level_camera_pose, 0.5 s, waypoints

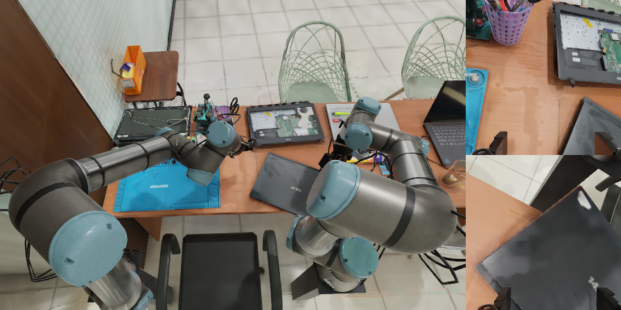R 361 949 521, -19 95 -24, -87 -27 -41, 87. L 11 890 578, 20 90 38, 97 -25 7, 87. Camera 1070, -2 85 53, 100 2 0
R590737380481595476413473459087 L503723394520590538597475507087

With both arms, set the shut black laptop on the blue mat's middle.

R592748352478594472405473482088 L532747398527589536594468509087
